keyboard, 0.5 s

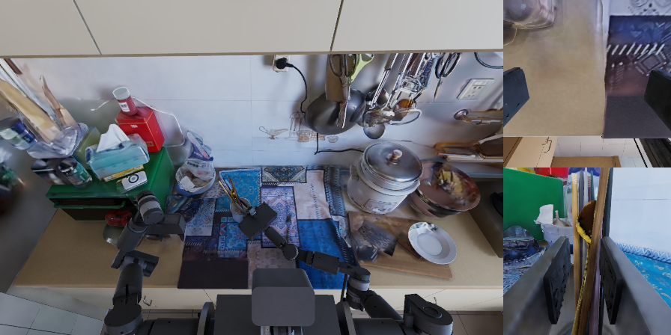R -68 938 565, -68 -2 73, 73 -2 68, 20. L -358 964 416, 2 100 -3, 100 -2 -1, 86. Camera 1062, -1 77 64, 100 2 0

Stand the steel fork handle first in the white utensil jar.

R> d64 r6 s46 k13 e9 l9 z13
